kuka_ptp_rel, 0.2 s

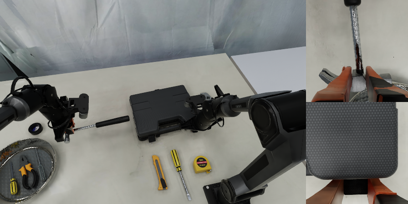R joints 1 93 -32 -1 18 3, 270 -282 31, 26 1 -97, 2 -100 0, 28. L joints -15 98 -64 -5 56 77, 309 180 124, 0 -5 -100, -100 3 0, 19. Camera -92 -15 717, 60 -15 -78, -21 -98 2

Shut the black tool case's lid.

R: PTP_REL {A1 0.87, A2 0.07, A3 -0.27, A4 -0.73, A5 0.15, A6 1.49}
R: GRIP(23.3)
L: GRIP(0.0)
